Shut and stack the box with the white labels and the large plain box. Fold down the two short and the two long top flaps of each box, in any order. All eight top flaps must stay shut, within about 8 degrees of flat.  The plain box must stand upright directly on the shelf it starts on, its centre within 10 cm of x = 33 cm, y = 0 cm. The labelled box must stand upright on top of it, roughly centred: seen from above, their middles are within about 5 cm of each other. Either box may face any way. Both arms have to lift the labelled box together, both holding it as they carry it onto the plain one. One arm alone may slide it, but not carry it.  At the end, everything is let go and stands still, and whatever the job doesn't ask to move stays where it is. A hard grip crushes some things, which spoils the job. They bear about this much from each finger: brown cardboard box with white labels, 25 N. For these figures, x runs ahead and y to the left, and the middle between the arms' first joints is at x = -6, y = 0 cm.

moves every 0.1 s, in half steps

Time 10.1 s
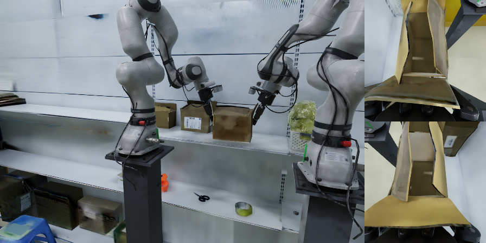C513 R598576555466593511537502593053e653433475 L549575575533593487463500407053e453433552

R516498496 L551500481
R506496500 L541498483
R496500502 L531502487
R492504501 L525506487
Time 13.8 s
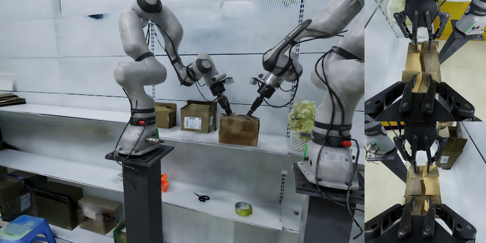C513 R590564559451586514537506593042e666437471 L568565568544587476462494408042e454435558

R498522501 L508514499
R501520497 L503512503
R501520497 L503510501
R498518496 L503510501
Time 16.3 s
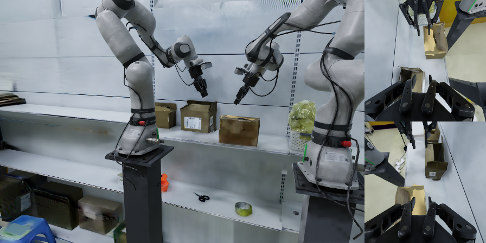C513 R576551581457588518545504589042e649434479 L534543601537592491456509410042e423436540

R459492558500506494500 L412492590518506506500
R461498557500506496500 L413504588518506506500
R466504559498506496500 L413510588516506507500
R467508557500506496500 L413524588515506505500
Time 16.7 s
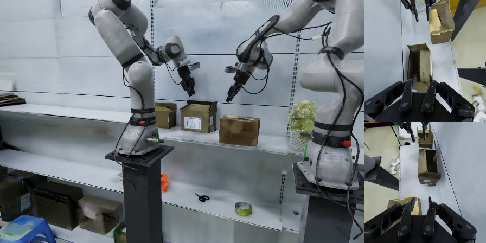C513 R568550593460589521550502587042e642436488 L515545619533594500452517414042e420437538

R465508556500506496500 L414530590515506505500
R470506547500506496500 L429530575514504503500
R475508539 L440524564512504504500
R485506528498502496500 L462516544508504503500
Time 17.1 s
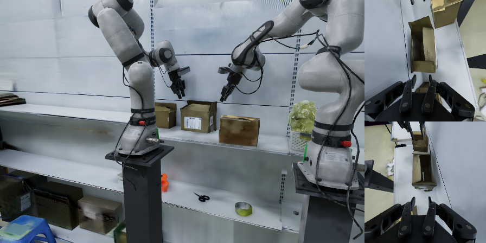C513 R562551602463590522553500585042e639441496 L501550633531595507449523417042e420437539

R489504520 L473512535505502502500
R495502509 L489504520
L497502508
R504504498
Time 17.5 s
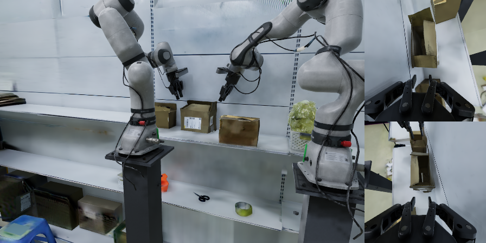C513 R561551604464591522553500585042e638442498 L498552636531595509448524418042e421437541

hold
R498502496
hold
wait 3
R499518503 L500516500
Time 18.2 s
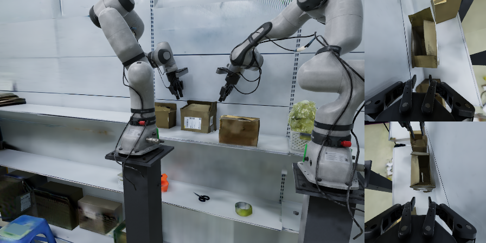C513 R561552604464591522553500585042e638443499 L498552637530595509448524418042e422437542

R495536504 L503534501
R489562509 L508560499
R484572513 L513570499
R485576515 L513574499
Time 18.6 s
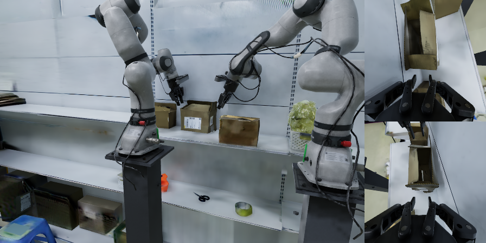C513 R559565605464591521553501585042e637448506 L499564636530595509448524418042e427437548

R487574516 L512574502
R482564518 L516564498
R474552521 L520556496
R470528521 L523534493
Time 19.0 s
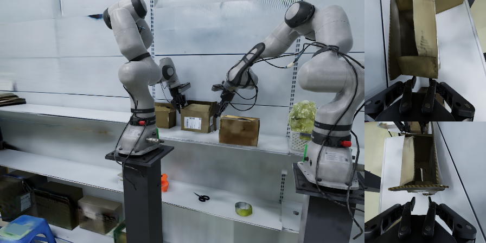C513 R554577608464591522553501585042e634456514 L503576635531595509448525418042e433438557

R473514518 L520518492
R484502513 L514506492
R489504509 L508506494
R494502507 L505506496
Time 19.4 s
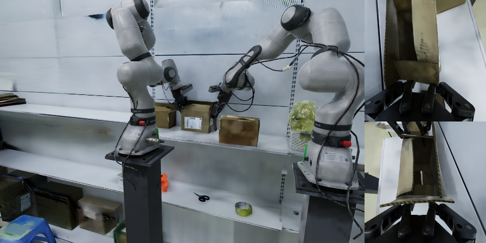C513 R551579610464591522553501585042e632458516 L506577634531595509448525418042e435438559

R498500505 L503504497
R497498503 L503502497
R497498503 L503502497
R497498503 L503502497
R497498503 L503502497
R497498503 L503502497
R496500502
R496500502
R496500502
R496500502
R494500502 L505500496
R494500502 L505500496
R494500502 L505500496
R494500500 L505500496
R494500500 L505500496
R494500500 L505500496
R494500500 L505500496
R494500500 L505500496
R480498508 L518500491
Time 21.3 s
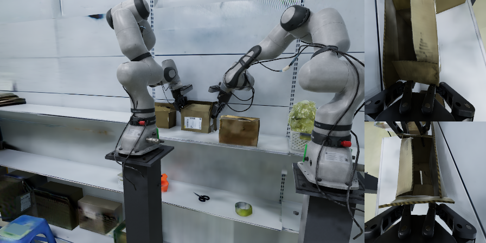C513 R551579610465591522553500585042e631459516 L506577634530595509448525418042e435438559

R478498509 L520500490
R478478509 L521480487
R480458504 L520460485
R492422490 L526432474
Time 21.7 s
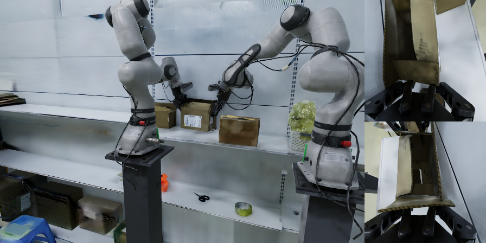C513 R551575611466592521553500585042e631457514 L505572634529595510448525418042e435437555

R494438485 L526452474497500497500
R504432479 L531442466
R506428478502496504500 L534428462499498498500
R513402473 L537400459
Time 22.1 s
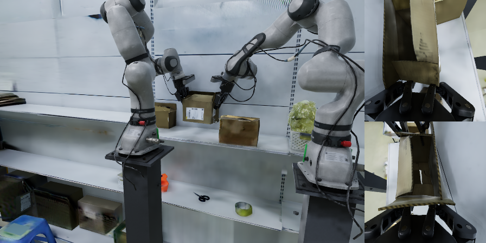C513 R555561607466591522552499585042e634448506 L509559630529595511449525417042e431434544

R514396466 L536402455497498497500
R510406466 L531408455
R514408471500496504500 L533408458499498498500
R514406471 L535408460
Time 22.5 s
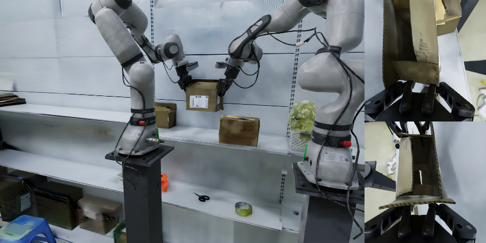C513 R559544602465591521551499586042e636439493 L513542624529595510451525417042e421436534

R503444481 L525446472
R490482491 L513482484
R483508501 L508506492
R487502505 L513500495
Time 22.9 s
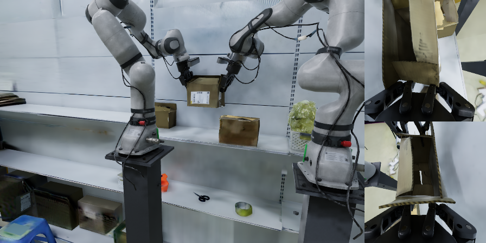C513 R561537599465591520550500586042e635436487 L514536622529595511451524416042e418437531

R488494503 L513496495
R487496501 L512498493
R487496501 L512498493
R487496501 L512498493
R487496501 L512498493
R487496501 L512498493
R487496501 L512498493
R487496501 L512498493
R509496479502498504500 L533498469499498498500
R529498460 L551498446
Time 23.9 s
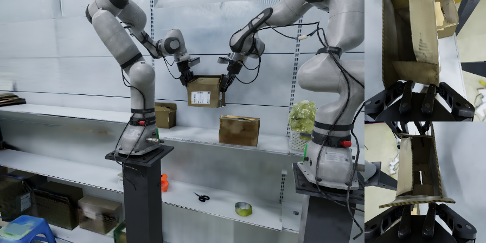C513 R563537598464591520550501587042e634435485 L517536619529595511452524416042e419437531

R540496449503496503500 L564498435499496498500
R532494452 L557498440
R529494454502496504500 L554496441498496496500
R532496452 L557496440
